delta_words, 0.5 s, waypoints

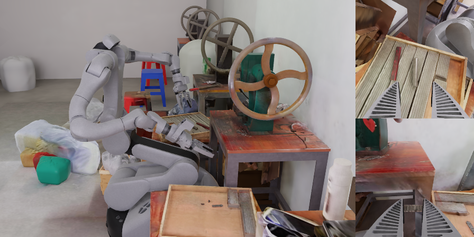R 161 740 1535, 86 50 1, 1 1 -100, 42. L 59 741 2264, 27 90 -33, -77 0 -64, 71. Camera 915, 0 34 94, 100 0 0

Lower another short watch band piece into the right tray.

R left 42 down 96 near 114 cw 8 close 3 L right 0 open 1
